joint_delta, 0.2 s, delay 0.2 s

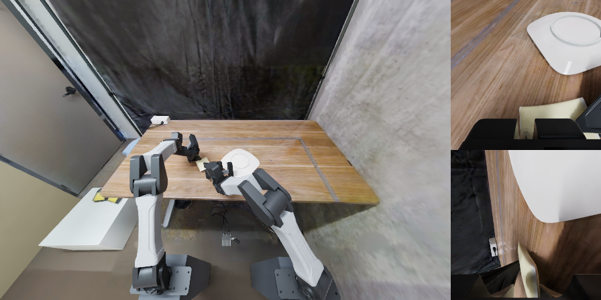R joints 42 139 84 28 22 102, 485 160 27, 86 29 -42, -41 -10 -91, 35. L joints 6 144 117 -40 49 62, 551 205 14, 33 -72 -61, -91 -40 -3, 0. Camera 30 15 650, 69 3 -72, 2 -100 -2

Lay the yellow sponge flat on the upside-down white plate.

R482541599417478482489 L500499487515504497500
